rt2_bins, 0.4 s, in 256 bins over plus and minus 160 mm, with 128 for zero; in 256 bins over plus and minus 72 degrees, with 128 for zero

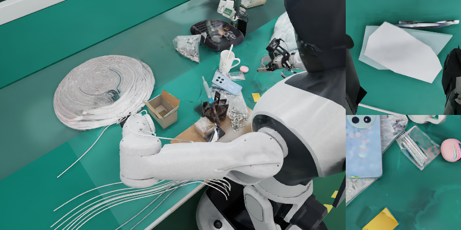R 363 -356 204, 81 19 -56, 26 -96 5, 120. L 426 365 74, 24 -3 -97, -18 -98 -1, 68. Camera -81 568 1106, 44 -34 -83, -62 -78 0

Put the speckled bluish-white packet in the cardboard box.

0 128 128 128 128 128 128 0 128 141 130 128 128 180 111
